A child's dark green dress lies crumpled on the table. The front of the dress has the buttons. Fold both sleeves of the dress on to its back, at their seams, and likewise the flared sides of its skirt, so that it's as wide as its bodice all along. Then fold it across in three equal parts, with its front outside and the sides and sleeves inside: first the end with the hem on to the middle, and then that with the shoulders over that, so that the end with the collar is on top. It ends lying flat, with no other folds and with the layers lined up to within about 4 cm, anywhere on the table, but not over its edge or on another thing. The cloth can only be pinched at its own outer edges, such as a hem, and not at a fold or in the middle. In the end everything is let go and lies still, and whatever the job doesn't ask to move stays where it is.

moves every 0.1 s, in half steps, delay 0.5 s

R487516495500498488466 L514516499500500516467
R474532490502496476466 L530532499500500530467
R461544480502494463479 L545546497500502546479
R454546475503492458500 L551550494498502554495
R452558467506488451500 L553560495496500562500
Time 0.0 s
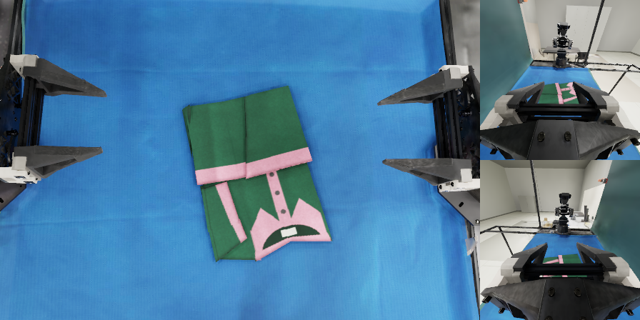C578 R548624284400503495495494600068 L462625287599510501501496400068

R451564461510486448500 L551566494493498567500
R453574456512484445500 L550568493494496570500
R456576455514482446500 L548570492494496570500
R461578451514480446500 L543572492494494570500
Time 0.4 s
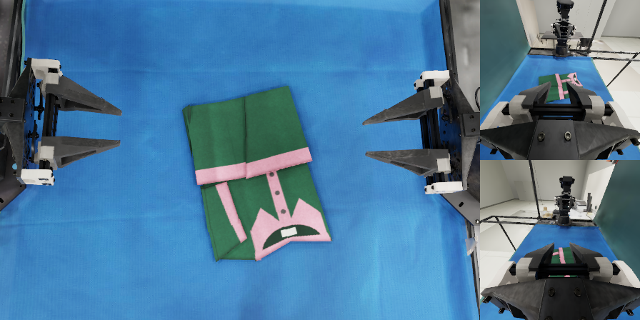C578 R543633282403524494492494599035 L468635287593536500502496400036

R463578447511480447500 L541570493495494568500
R467578443510478448500 L539570492495492563500
R471576441510478453500 L540566490497492560500
R474574440507478458500 L539564492498492554500
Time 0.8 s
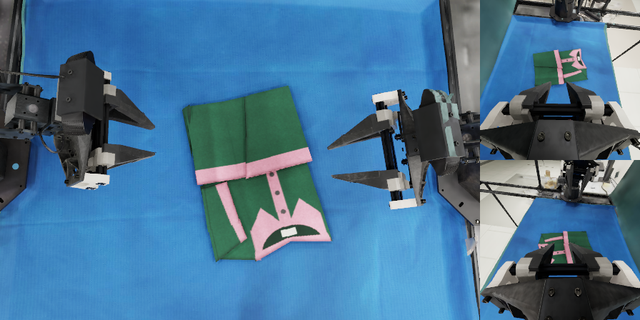C578 R535648276418556490482491598035 L477649286569573499505494400035

R476570441505478462500 L539560492500492546500
R478562445504482468500 L541554493500492537500
R480556445504484472500 L541550493500492530500
R480544450502484480500 L542542494500494521500
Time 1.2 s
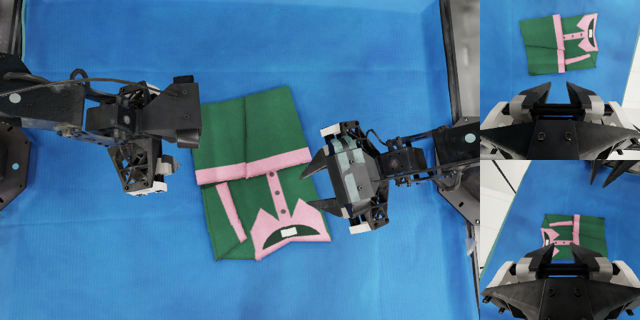C578 R529664269444582487468493594035 L483665285532595499512495401035

R481538455502486485500 L542536494501494514500
R486516467499490493500 L528512495500496504500
R488496480 L517494494
R492484486 L511482497
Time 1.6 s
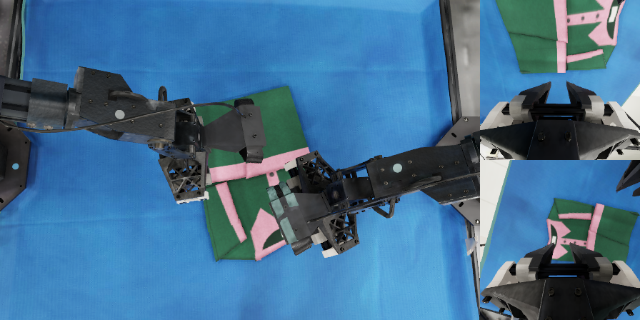C578 R526679260466593485457499590035 L489678284505600499517498401035

R492482489497498505500 L510480499
R494482490497498505500 L510478499
R491482491499498506500 L509478496
R493482492 L507480499
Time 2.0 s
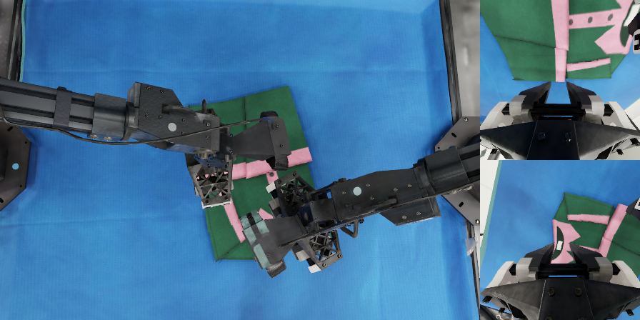C578 R524686256475596485452502588035 L493685284496600499519500402035

R495484493 L505484498
R497488496 L504486497
R498492499 L504488497
R498496499 L502494501
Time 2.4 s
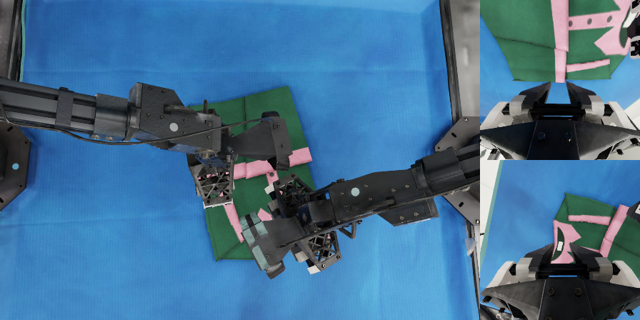C578 R524686255475596484451502587035 L494685284497600499519500402035

hold
hold
hold
hold
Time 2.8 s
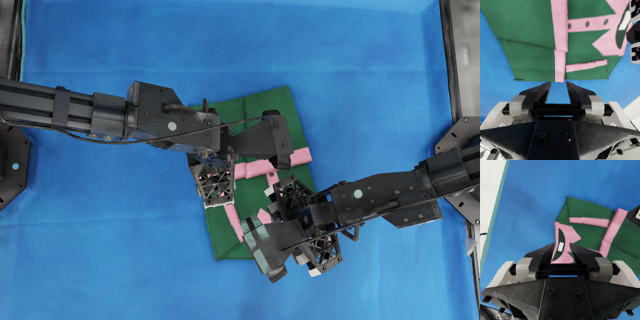C578 R524684255474595484451501587035 L494683284498600499519500402035

R493512480500498500500 L506516489
R490526460500494500500 L513534477
R492544461499494497500 L513548480
R499556472500494496500 L505560482
R502550492 L502554492
R503540499 L497546496
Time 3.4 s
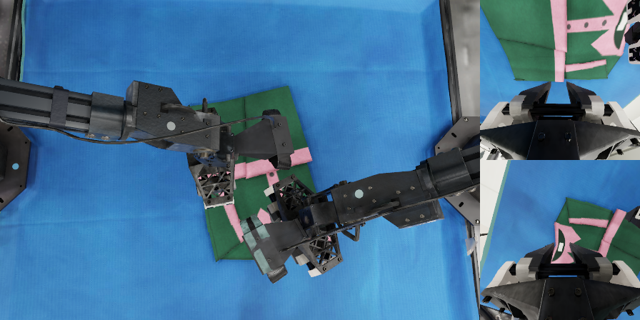C578 R523683254472595484451501587035 L495683283499600499520500402035

R505536503 L491542500
R508536502 L488540500501500507500
R513538505 L486540501501500507500
R513538505 L484542500501500507500
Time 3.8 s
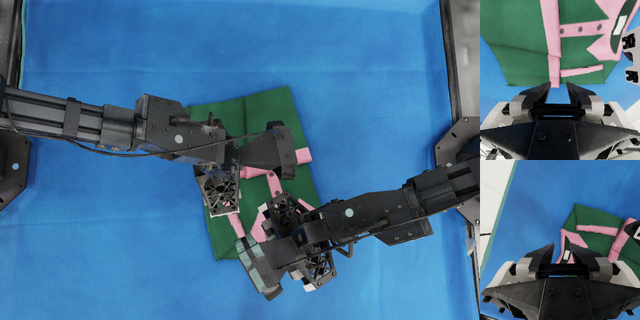C578 R521690248473595482448501586035 L498689280501600499519499402035

R515532506 L487534502
R517526507 L486528501501500507500
R517522507 L487524499
R515522506 L485522498
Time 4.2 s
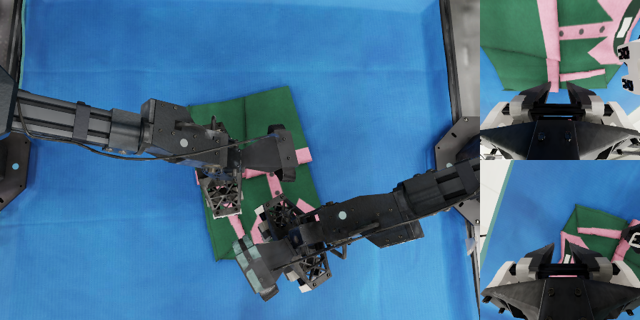C578 R520692248472594482448501586035 L498692280501600499519499402035

R515520506 L487520499
R515520506 L486522501
R511516504 L490516501
R507510504 L493512501
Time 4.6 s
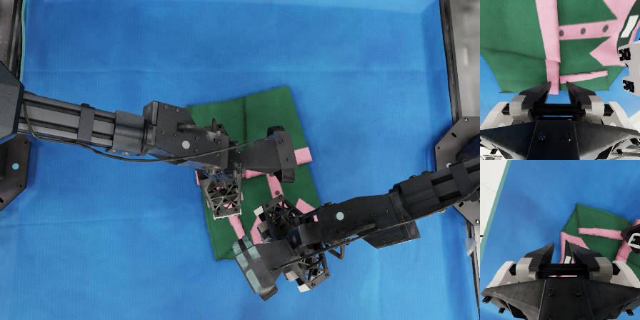C578 R520694248472594482448501586035 L498694280501600499519499402035

R504506502 L493510501
L492510498
L496506500
L494506499
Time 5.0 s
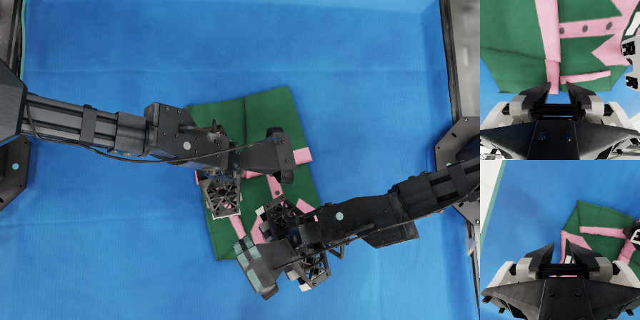C578 R522696248474595482448501585035 L497695280500600499519499402035

R503502504 L496506500
L496506500
L496506500
L494506499
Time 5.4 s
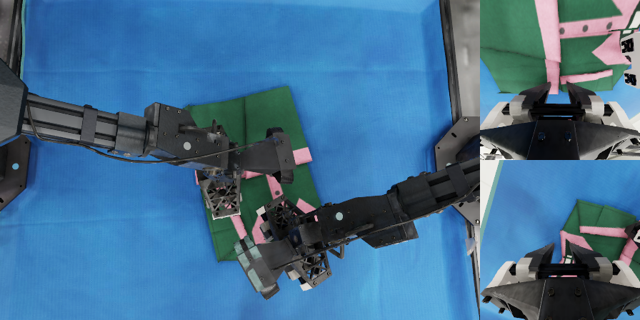C578 R522696248474595482448501585035 L497695280499600499519499402035

L496506500
L496506500
L496506500
L496506500
L495506502
R500508500 L496508500
R500516500 L496506500
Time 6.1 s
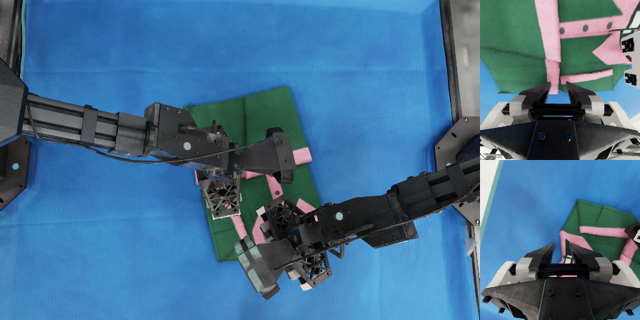C578 R522696248474595482448501585035 L497695280499600499519499402035

R500516500500500500466 L496506500500500500465
R503512499500502500466 L496506500499498502465
R508512493501500498480 L496508495499500502478
R509514496502498496489 L493510496501500503485
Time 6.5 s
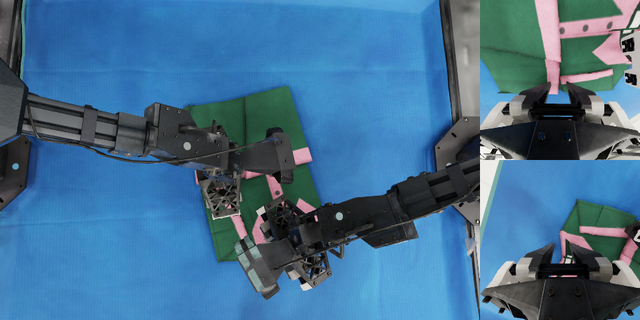C578 R522696248474595482448501585035 L497695280499600499519499402035

R512514495502498496489 L492512498501500503485
R509512496502498496489 L494510499501500503486
R509512496 L492510498
R509512496 L493510496
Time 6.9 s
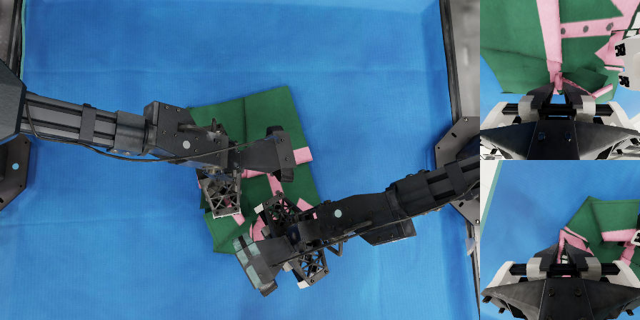C578 R521696249472594482449501586012 L498695281500600499520499402016

R509514496 L494508499
R507512495 L493510496
R509512496 L493508496
R509512496 L493508496
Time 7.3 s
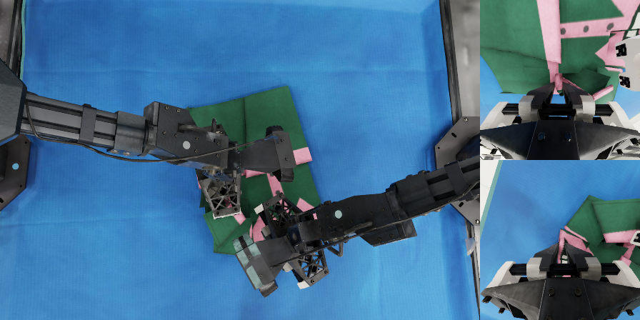C578 R521696249472594482448500586012 L497695280500600500521500402015

R509512496 L494510499
R507512495 L494510499
R509512496 L494510499
R509512496 L494508499
R509512496 L493510501
R509512496 L493510501
R509512496 L493510501
R507512495 L494508499
R509512496 L493510501
R509512496 L493508501
R509512496 L493510501
R507512495 L493510501
R509512496 L493508501
R509512496 L493510501
R508506498 L493480508
R504500500 L492450514499502502490
R508496502500496496490 L493406528496498498490
R511492504500494496490 L497372546495494493490
R524490511499486497490 L496354569492482486490
R537490516500478500490 L493352583488472484490
R559490521500462500490 L467372596486458483490
R584496514498450499490 L445390611482444483490
R605502512498442495491 L414426606480436482490
